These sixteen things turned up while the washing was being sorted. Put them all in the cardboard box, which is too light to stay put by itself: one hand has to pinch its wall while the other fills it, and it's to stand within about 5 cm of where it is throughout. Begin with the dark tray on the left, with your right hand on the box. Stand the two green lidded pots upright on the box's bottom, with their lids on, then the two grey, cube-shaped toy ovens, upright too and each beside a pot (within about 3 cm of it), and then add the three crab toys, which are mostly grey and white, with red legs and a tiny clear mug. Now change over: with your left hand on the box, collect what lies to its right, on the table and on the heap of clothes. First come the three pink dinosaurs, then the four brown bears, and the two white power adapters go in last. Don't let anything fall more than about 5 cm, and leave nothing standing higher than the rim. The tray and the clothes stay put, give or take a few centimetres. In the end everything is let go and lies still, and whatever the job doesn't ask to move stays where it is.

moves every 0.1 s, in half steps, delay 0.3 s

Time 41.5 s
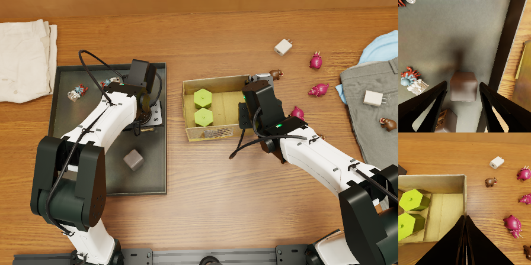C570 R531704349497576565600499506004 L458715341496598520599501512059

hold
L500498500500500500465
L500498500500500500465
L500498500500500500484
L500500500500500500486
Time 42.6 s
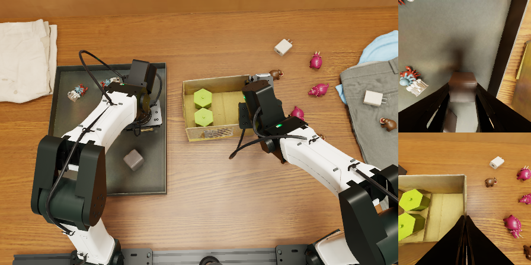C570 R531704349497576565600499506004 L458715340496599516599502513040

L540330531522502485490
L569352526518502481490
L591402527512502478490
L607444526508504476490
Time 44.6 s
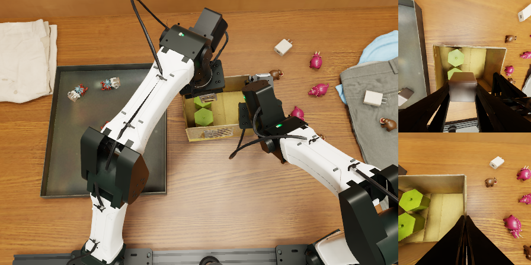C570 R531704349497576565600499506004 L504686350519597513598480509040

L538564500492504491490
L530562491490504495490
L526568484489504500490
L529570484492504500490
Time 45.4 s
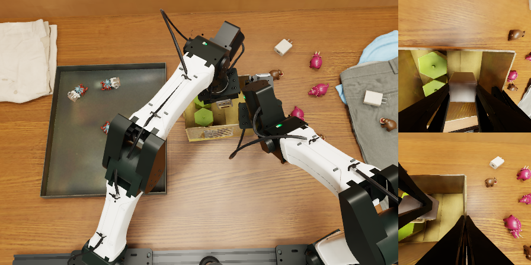C570 R531704349497576565600499506004 L512703351520598508597479510040

L475526535513502529490
L489514538516502520490
L497498541519504515490
L496494548521502513490
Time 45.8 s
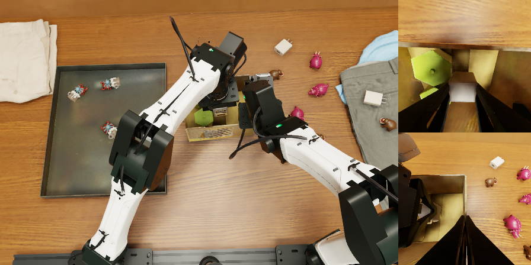C570 R531704349497576565600499506004 L509711351508599507599492511040

L493496554521502513490
L494496547518502510490
L496494534514502509490
L499496525510504505490
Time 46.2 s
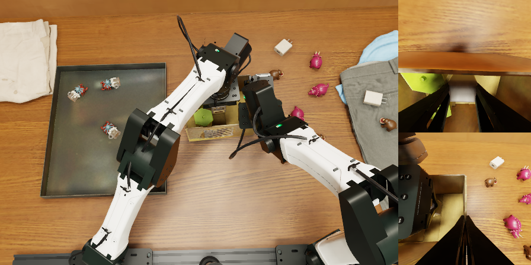C570 R531704349497576565600499506004 L509712355501599513600498510040

L501500521508504503490
L502504517507504502490
L504510516507504502490
L502514511506504500490
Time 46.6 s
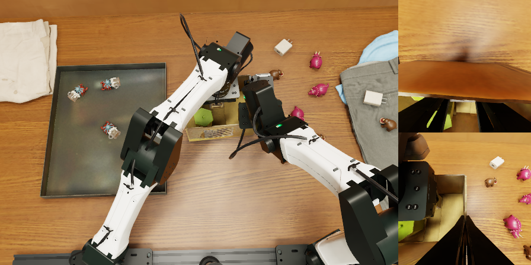C570 R531704349497576565600499506004 L508713358497599516600501510040

L501514507
L497512503
L499512501
L499512501
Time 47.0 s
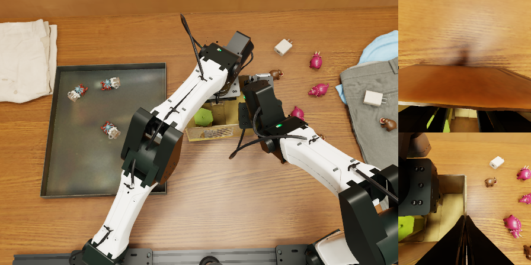C570 R531704349497576565600499506004 L508713360498598519600500510040

L499512501
L499512501
L499512501
L499512501
L499510501500502503507
L500508500
L499504501500502503514
L499502501500502503508
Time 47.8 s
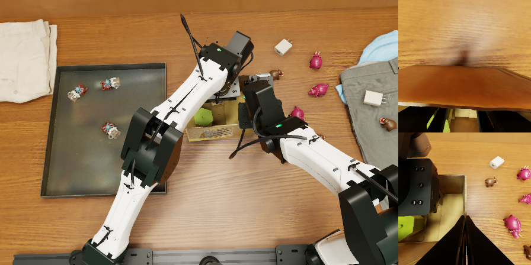C570 R531704349497576565600499506004 L508714360498598519600500509040

hold
hold
L501470499501502499500
L504442496503502494500
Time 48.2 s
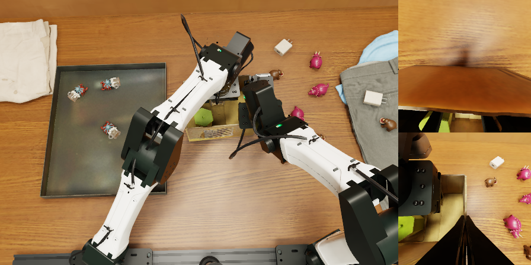C570 R531704349497576565600499506004 L508714360497598519600501509048

L506412497506502489500
L509386497509502483500
L498354489511500473500
L489328483514500465500
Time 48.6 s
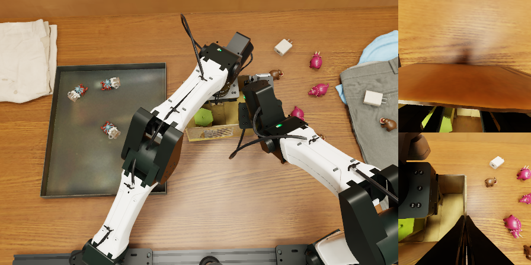C570 R531704349497576565600499506004 L507713358496599516600503509048

L489358486511500471500
L470408468503492480500
L458460449493488490500
L448474439490484493500
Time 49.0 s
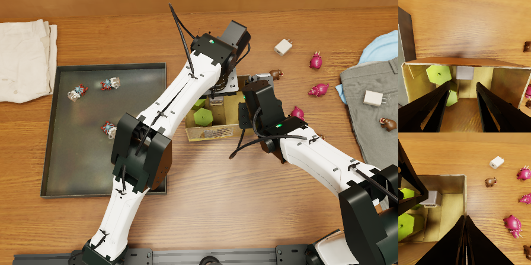C570 R531704349497576565600499506004 L505694356505598521599492511048

L444462443495478491500
L441456446499474490500
L441458446499472490500
L439466444497472491500
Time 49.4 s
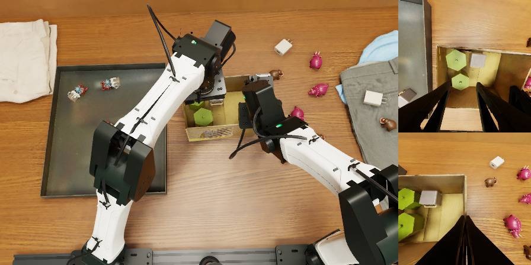C570 R531704349497576565600499506004 L497694348503599515599495516048

L439472444496472493500
L441474443496472493500
L441478443496474493500
L439482442495474491500
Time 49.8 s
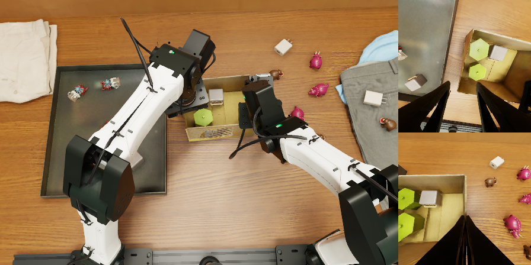C570 R531704349497576565600499506004 L485691338500599511595497530048

L439484442495474491500
L442490442496476493508
L444494440496476493508
L445498442497478491500
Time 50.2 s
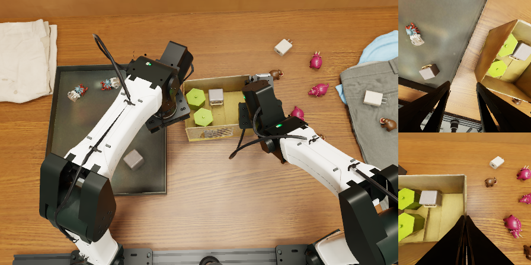C570 R531704349497576565600499506004 L473691329498600506590499543048

L444502443497478491508
L446506446497480491508
L453506451497482491500
L470502465500488492500
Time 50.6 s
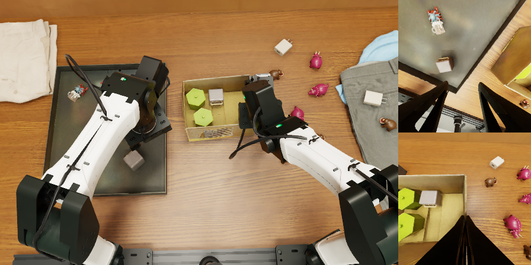C570 R531704349497576565600499506004 L462693319497600501585502553059

L484508477502488490500
L492516486502490490500
L493520487500488492500
L495516489499490493500
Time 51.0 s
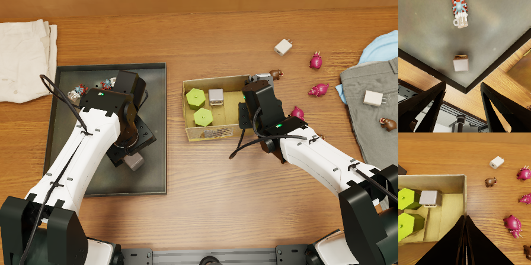C570 R531704349497576565600499506004 L454696313497600499579503561063

L497512491499490493500
L499510493500490492500
L500510492500490492500
L500512492499490493500
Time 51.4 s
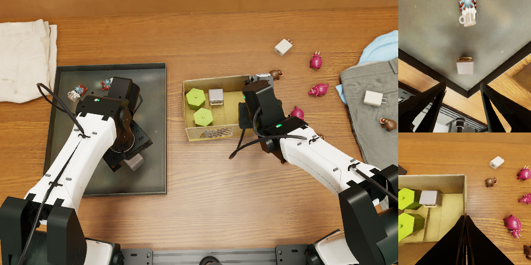C570 R531704349497576565600499506004 L452700311498600497577504564063

L500510492499490493500
L502508493499492493500
L503504494500494494500
L507502496500496494500
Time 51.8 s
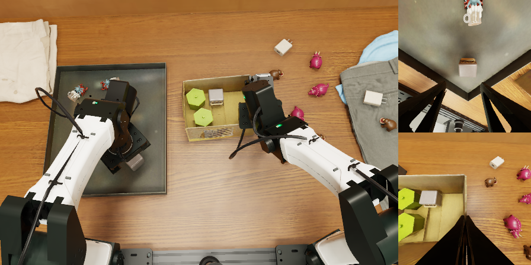C570 R531704349497576565600499506004 L451703310499600496575504566063

L507500496500496494500
L507500496500496494500
L507500496500496494500
L507500496500496494500
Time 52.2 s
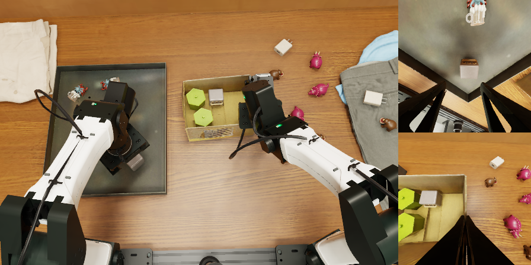C570 R531704349497576565600499506004 L451703310499600496574504567063

L507500496500496494500
L507500496500498494500
L507500496500498494500
L507500496500498494500
L507500496500498494500
L507500496500498494500
L507500496500498494500
L506498497500498494500
L504496499
L503496500
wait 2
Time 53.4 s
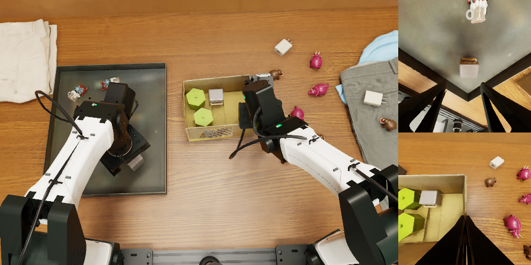C570 R531704349497576565600499506004 L451704310500600495574503568063

hold
hold
hold
hold
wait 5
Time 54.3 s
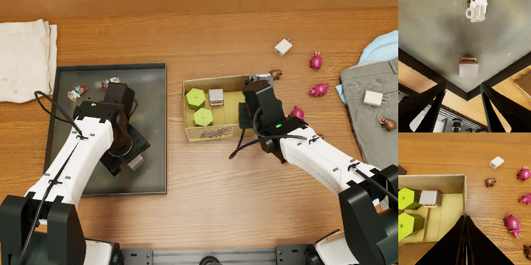C570 R531704349497576565600499506004 L452704310501600496573502568063

hold
L500518506500498500496
L500534508500496500500
L500542508497494500500
L500544503493494501500
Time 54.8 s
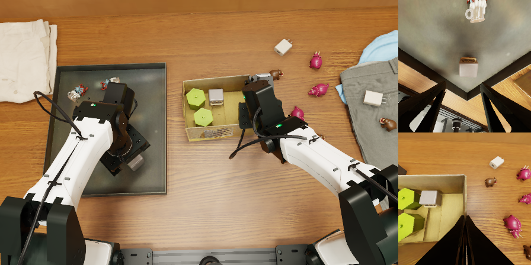C570 R531704349497576565600499506004 L452704310501600497573501568061

L501540501493496501500
L500534500493496501500
L500530500494496500500
L500530500494498500500
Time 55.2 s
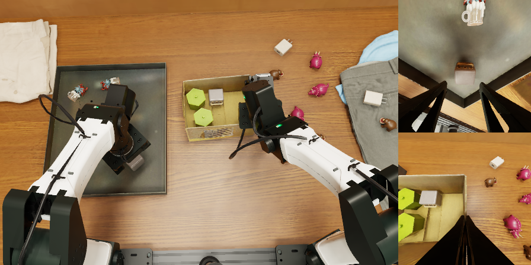C570 R531704349497576565600499506004 L452708312502600499571500570060

L500530500494498500500
L500530500493498501500
L500526497493498501500
L499520496494498503500
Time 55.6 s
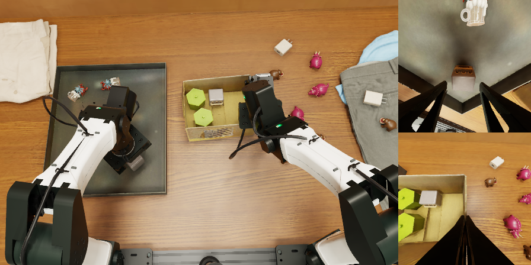C570 R531704349497576565600499506004 L452711313502600499570499571060

L499516496
L499514496
L500512497
L500512497
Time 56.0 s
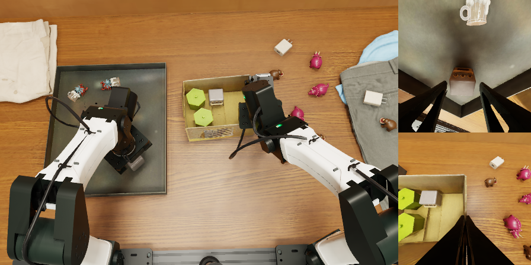C570 R531704349497576565600499506004 L452713313502600498569500572060

L500512497
L500512497
L500512497
L500510497
L501506499
hold
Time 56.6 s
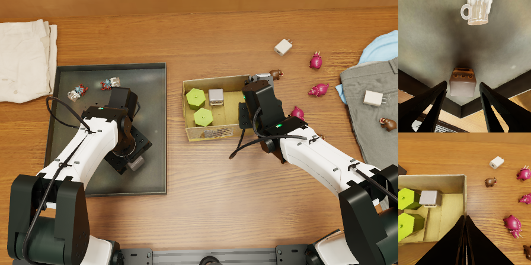C570 R531704349497576565600499506004 L452714313502600497569501573060

hold
L500502500499500499465
L500502500499500499465
L501500499500502500484
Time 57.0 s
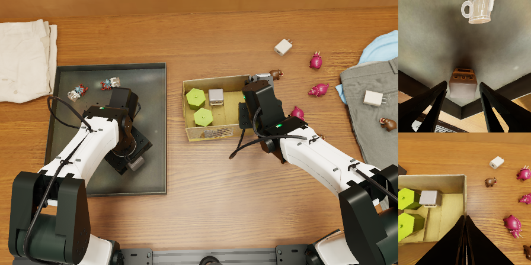C570 R531704349497576565600499506004 L452715313502600497569501573060

L500500500500502500486
L500500500500502500486
L500500500500502500486
L502454496501504499490
L500408492503508497490
L522374515513516493490
L547358552529526490490
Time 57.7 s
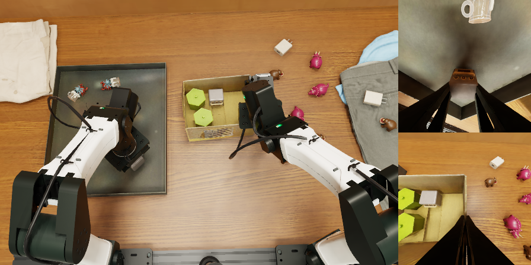C570 R531704349497576565600499506004 L452715311502600494569503572040

L575374564529534484490
L596390564526542481490
L597414559522540482490
L592440551516538485490
